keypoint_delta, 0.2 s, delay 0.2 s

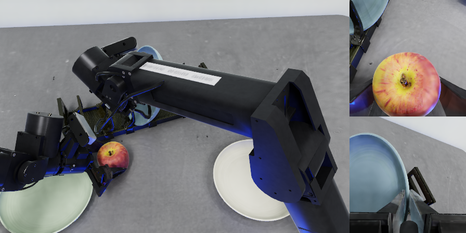R -27 451 492, 36 45 82, 88 -46 -13, 5. L -139 588 354, 63 65 42, 56 -1 -83, 69. Camera 621, 0 78 63, 100 0 0

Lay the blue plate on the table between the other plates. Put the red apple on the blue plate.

R523459485504496500494501501 L483463489473502540516500471
